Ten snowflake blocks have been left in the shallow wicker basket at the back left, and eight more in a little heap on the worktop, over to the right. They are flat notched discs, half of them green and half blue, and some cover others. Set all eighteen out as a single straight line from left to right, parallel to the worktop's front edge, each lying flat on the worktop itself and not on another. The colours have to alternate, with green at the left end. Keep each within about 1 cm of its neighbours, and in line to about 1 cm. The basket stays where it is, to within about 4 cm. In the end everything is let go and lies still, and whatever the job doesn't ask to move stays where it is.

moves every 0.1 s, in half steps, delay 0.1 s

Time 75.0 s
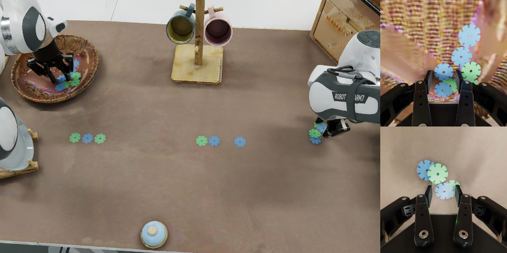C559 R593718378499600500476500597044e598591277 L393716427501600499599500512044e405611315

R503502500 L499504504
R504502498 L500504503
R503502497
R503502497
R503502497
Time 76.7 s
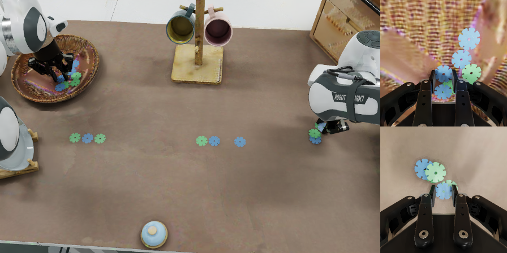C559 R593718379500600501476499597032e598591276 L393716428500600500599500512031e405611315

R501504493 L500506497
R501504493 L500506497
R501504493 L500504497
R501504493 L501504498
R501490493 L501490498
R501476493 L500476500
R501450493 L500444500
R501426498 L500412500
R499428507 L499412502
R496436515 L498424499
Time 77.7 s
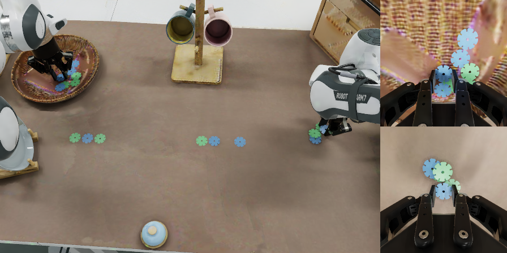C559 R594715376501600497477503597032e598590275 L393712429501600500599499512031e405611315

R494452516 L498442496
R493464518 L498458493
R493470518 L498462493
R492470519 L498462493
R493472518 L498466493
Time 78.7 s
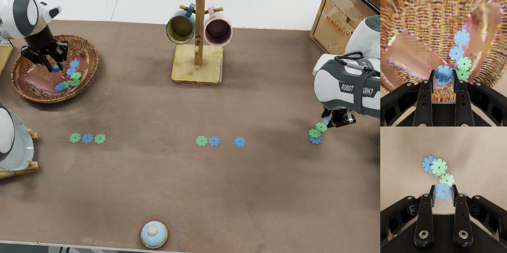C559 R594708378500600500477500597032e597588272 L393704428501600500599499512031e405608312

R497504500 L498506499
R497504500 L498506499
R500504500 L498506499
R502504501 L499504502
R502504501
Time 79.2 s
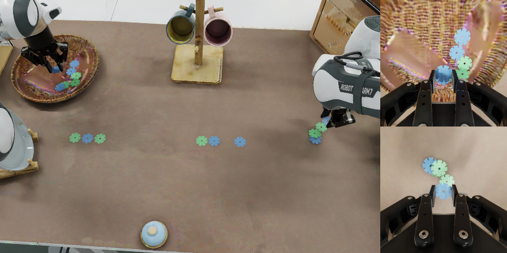C559 R594708378500600500476500597032e597588272 L393705428501600499599499512031e405608312

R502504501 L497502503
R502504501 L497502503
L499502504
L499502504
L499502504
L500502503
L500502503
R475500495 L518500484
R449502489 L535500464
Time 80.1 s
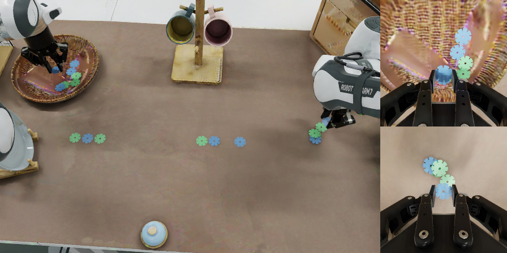C559 R593709378500600499476501597032e597588272 L393705428501600499599500512031e406607311

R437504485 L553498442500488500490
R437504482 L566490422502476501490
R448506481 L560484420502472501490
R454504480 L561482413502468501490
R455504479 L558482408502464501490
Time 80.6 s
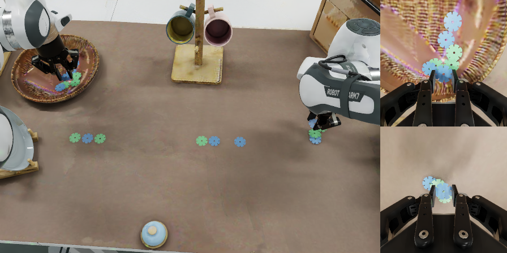C559 R583709376499600498474501597032e595588272 L404706419501600499597500523031e409602306

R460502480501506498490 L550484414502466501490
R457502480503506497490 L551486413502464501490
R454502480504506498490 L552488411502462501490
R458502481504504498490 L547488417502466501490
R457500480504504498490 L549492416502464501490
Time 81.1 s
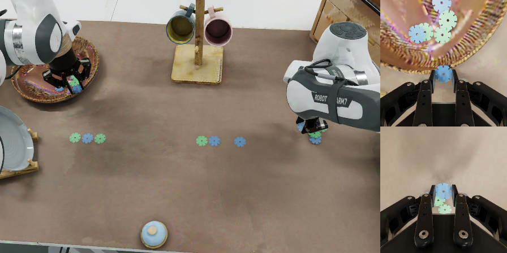C559 R573710374499600498474502597032e594588272 L416706405500600499589500546031e412595295

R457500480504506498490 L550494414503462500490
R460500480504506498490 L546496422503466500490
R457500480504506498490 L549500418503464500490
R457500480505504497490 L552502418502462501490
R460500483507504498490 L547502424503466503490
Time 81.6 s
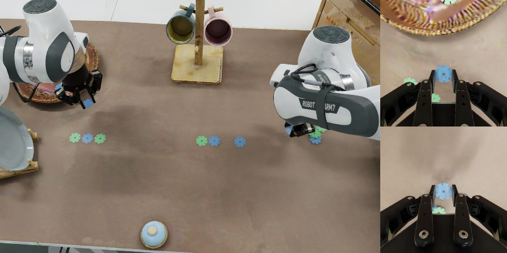C559 R566711372499600497474503597032e592588272 L424708394500600498578501562031e414591287

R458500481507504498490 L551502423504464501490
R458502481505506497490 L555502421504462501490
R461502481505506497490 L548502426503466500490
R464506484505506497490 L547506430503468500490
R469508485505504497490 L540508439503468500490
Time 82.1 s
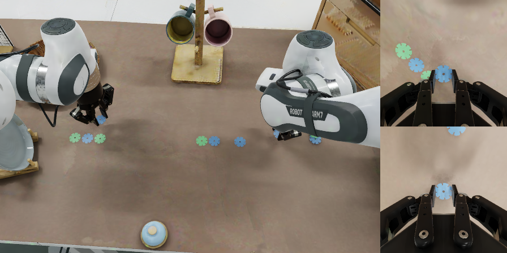C559 R557711369499600498475502597032e590588271 L435711380500600498562502579031e415588279

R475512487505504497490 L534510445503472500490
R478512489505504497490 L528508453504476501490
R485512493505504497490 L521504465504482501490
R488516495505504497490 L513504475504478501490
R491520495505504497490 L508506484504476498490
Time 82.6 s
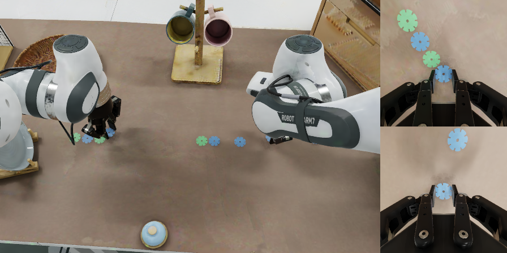C559 R553713368499600498475502597032e589589272 L440715374500600498550502586031e415587276

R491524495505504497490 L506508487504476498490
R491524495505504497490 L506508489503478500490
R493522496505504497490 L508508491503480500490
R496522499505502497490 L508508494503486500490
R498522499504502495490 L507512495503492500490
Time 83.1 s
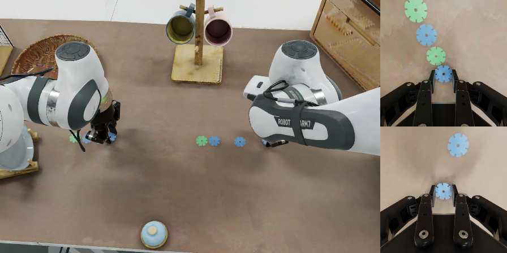C559 R551716367498600498475502597032e589589273 L440717373500600499541501591031e416587276

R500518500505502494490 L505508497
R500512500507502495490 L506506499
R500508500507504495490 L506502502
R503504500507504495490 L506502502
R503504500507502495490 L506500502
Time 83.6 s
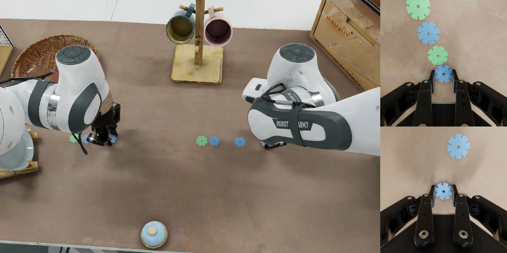C559 R551718367498600498475502597032e589590274 L440718372500600499540501592031e416587276

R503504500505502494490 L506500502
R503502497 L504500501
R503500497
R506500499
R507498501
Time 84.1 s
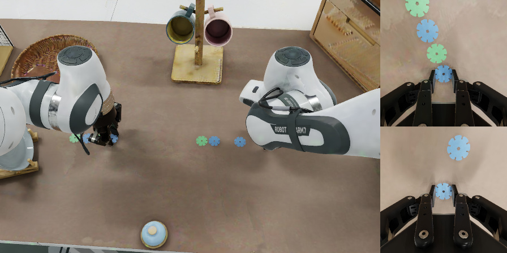C559 R550718367500600500476500597032e588590274 L441718372500600500539500592031e416587276

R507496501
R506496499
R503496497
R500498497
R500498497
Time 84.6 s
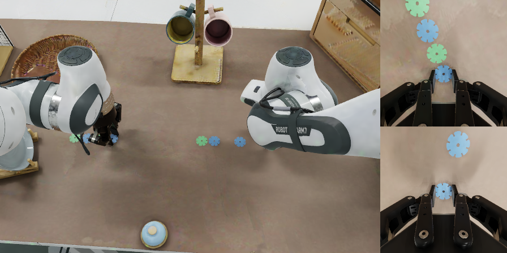C559 R551718367501600500476500597032e588590274 L441718372500600500539500592031e416587276

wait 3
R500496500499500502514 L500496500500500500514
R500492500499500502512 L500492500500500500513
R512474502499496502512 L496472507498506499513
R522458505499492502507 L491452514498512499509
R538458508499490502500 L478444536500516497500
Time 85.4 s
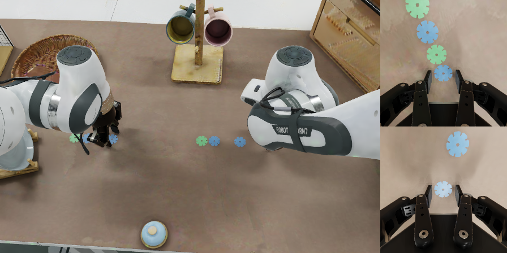C559 R553715368501600501475499597044e589589272 L440716374500600501540499591044e415587276

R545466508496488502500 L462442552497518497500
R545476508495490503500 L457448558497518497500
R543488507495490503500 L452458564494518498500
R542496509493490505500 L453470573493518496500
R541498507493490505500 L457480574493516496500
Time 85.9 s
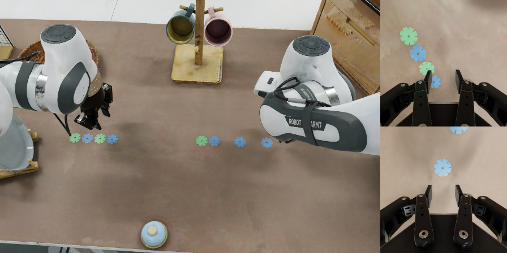C559 R561711371502600502470498595044e590588270 L433708384500600503548497588044e414587278

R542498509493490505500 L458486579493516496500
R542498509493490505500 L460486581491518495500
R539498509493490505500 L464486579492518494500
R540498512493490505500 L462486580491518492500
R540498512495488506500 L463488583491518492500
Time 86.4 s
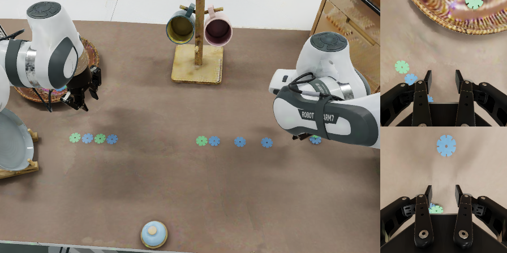C559 R571711373502600502465499594044e592588270 L422705399499600502556498583044e414591288

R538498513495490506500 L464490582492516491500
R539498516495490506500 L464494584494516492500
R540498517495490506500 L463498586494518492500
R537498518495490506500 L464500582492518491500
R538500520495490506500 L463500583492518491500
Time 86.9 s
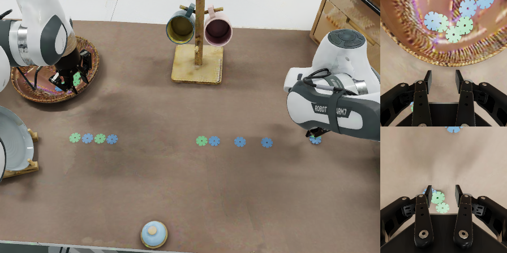C559 R580711375503600502460499591044e594588270 L413704414500600502562499578044e413598299

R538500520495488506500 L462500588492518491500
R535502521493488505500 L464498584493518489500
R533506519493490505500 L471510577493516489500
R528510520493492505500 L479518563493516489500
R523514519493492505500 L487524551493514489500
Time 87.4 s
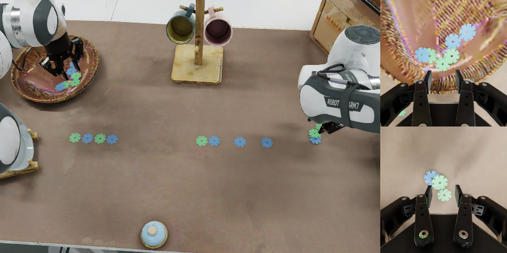C559 R587710376503600502455499590044e596588271 L405705426500600501568500574044e411605309

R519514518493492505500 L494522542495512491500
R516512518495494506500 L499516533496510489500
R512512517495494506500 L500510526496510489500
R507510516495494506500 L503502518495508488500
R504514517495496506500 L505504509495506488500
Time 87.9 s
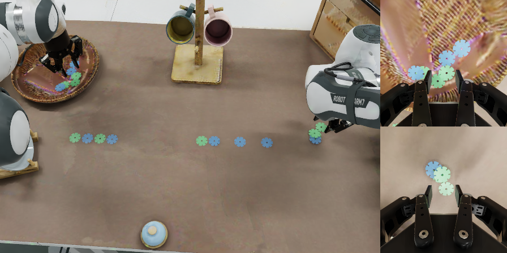C559 R591712377503600502453500588044e597588272 L402710432499600500571500571044e410611315

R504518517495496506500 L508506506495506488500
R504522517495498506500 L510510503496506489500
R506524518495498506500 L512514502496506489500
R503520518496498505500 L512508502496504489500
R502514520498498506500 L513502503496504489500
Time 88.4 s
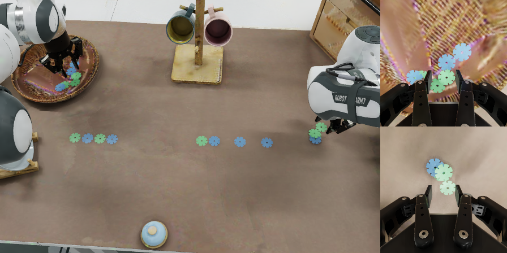C559 R593713377502600500453501588044e597589273 L402712432500600499571501571044e410613317

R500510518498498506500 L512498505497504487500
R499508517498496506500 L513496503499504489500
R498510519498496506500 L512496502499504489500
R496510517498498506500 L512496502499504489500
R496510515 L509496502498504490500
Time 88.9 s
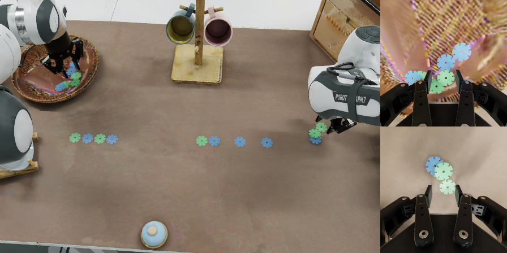C559 R593714378502600500452501588044e598590274 L403713432502600500571499570044e409613317

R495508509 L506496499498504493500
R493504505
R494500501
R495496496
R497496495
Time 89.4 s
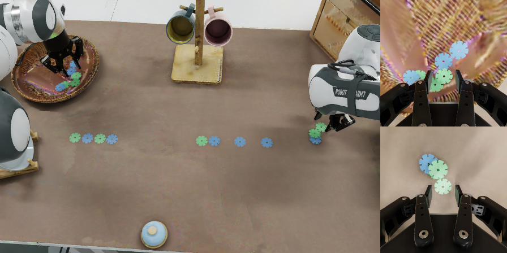C559 R593715380499600500452500588044e598591277 L403712432505600499572497569044e408614317

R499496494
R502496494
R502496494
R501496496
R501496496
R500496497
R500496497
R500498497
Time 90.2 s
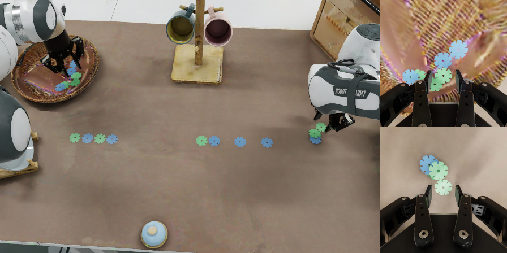C559 R592715380499600499452501588044e598591277 L403712432505600499573497569044e408614317

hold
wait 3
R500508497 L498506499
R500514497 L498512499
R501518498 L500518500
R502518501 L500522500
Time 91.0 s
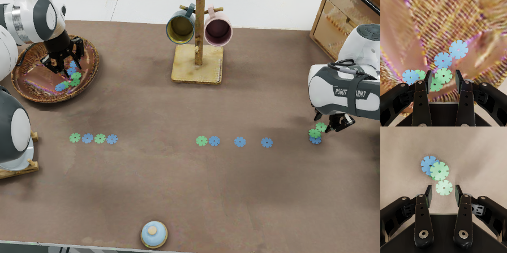C559 R592716379500600498452501588044e598591276 L403713432505600498573498569044e408614318

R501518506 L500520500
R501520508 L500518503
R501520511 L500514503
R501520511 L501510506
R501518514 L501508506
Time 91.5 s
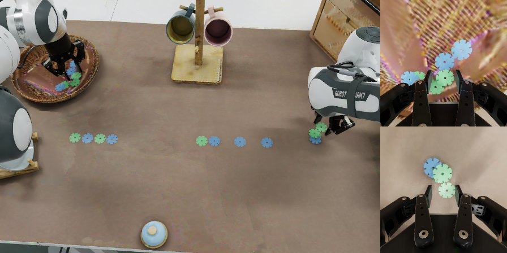C559 R592717378500600497452502588044e598591277 L403715432505600497573499569044e408615318

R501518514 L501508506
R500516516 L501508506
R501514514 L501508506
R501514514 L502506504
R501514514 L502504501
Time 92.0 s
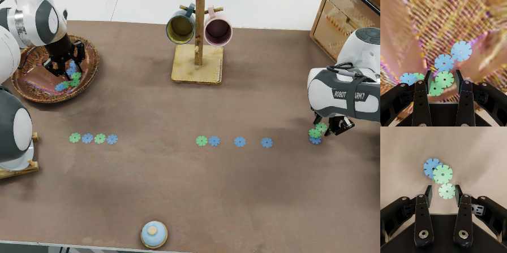C559 R592717378499600498452502588044e598591277 L403716432505600498572498569044e408615318

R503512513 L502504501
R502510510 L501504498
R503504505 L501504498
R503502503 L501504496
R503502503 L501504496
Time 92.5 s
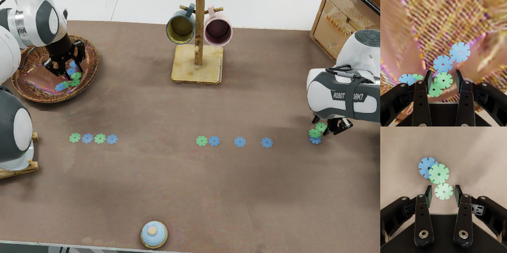C559 R592719379499600499452500588044e598591278 L403716433505600499572497569044e408615318

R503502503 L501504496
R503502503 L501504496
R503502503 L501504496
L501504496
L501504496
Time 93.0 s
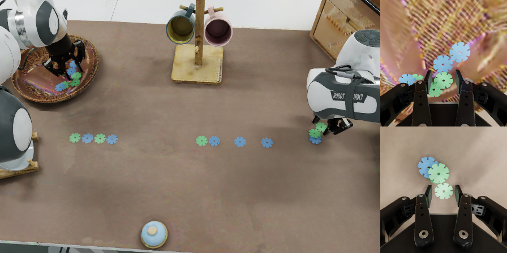C559 R592719379499600500452500588044e598591278 L403716433505600499572497569044e408615318

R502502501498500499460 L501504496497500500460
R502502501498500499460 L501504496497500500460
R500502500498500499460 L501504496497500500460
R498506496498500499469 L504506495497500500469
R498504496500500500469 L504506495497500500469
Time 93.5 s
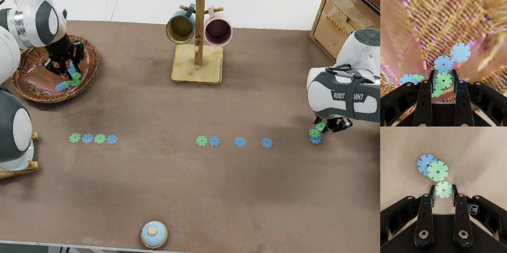C559 R593718380500600500452500588032e599591278 L403716433504600499572497569032e408615318

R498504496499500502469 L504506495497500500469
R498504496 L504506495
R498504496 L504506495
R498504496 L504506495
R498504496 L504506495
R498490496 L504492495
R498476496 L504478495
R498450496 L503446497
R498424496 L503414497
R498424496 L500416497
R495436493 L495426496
